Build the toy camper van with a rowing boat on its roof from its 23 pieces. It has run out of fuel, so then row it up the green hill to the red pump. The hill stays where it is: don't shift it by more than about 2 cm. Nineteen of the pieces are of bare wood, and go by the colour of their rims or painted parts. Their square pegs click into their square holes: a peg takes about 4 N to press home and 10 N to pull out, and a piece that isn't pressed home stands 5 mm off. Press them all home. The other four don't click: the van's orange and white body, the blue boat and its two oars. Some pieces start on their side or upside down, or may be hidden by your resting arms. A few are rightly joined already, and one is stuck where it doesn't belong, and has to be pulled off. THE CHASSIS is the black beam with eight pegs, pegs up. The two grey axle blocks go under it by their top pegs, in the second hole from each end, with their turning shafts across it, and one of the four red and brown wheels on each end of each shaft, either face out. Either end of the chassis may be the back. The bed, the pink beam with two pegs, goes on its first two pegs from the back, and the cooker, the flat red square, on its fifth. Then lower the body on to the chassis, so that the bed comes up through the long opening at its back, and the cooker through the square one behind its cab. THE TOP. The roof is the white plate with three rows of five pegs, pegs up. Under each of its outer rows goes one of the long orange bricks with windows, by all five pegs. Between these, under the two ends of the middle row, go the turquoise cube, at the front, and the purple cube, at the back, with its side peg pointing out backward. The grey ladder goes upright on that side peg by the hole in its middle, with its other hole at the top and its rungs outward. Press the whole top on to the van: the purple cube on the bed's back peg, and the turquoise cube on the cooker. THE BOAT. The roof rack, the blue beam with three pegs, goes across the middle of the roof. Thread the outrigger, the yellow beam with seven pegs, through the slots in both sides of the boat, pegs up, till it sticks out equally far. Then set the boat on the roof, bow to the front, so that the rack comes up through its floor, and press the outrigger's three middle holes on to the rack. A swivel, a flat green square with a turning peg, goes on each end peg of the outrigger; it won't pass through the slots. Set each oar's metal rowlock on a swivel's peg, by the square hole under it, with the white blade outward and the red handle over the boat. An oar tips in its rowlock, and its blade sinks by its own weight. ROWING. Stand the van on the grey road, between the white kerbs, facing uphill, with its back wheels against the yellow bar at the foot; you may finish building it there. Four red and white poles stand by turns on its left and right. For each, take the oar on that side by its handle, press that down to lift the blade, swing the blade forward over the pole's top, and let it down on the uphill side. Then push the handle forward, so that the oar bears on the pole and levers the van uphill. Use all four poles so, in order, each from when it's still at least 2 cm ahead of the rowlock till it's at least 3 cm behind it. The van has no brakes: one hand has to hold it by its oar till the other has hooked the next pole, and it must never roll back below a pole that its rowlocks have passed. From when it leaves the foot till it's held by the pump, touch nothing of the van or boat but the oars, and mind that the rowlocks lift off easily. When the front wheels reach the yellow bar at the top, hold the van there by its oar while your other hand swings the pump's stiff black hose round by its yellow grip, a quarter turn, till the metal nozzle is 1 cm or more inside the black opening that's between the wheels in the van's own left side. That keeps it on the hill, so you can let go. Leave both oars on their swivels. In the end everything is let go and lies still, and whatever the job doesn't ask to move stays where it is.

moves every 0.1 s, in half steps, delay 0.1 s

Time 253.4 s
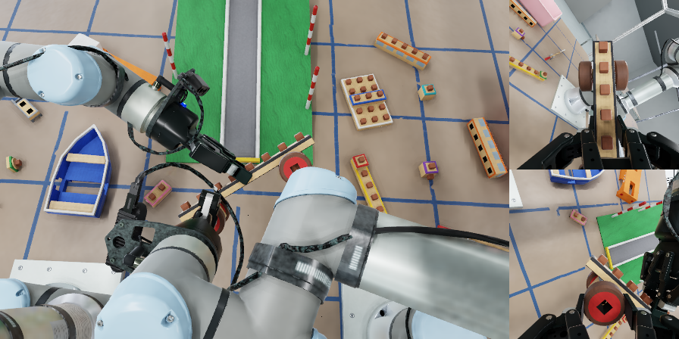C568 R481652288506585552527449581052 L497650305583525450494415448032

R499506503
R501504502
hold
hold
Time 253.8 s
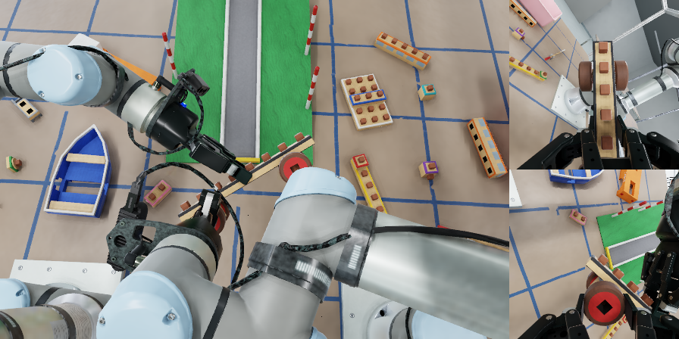C568 R481653289506585552527449581052 L497650305583525450494415448032

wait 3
R500500500
R499502503
R499504503
R501506504
R501506504
R501506504
R501508504
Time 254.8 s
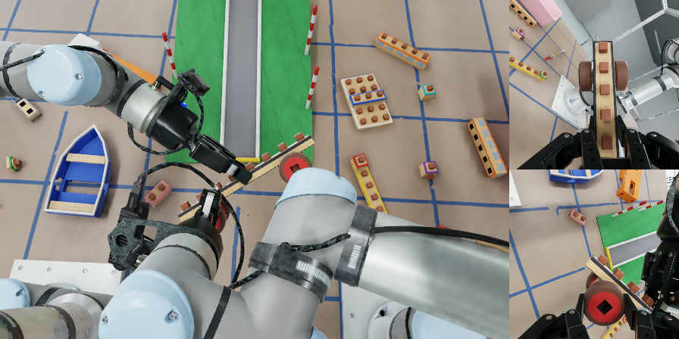C568 R481653289506585552527449581052 L497650305583525450494415448032

R501508504
R501508504
R501508504
R499508503
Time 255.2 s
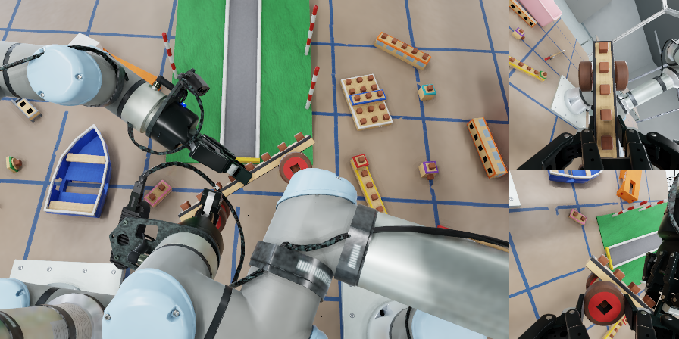C568 R481654290505585552528449581052 L497650305583525450494415448032

R499506503
R499504503
hold
hold
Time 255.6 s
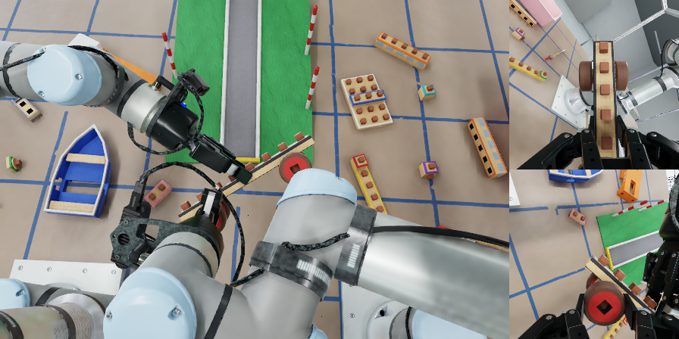C568 R481655290505585552528449581052 L497650305583525450494415448032

hold
R500502500500500500514
R500502500500500500510
R500502500500500500510
R500502500500500500510
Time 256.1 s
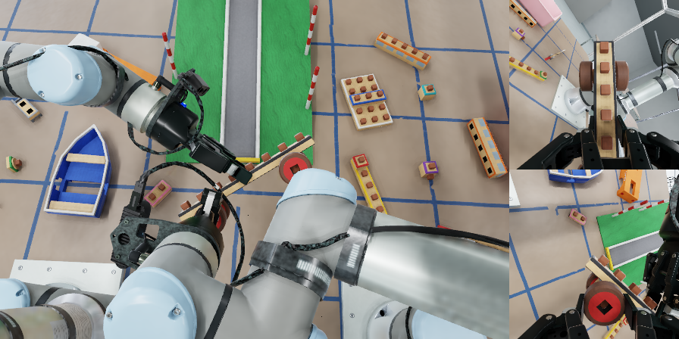C568 R481655290505585552528449581053 L497650305583525450494415448032

R500500500500500500506
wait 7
R499490496
R498480490
R498478487
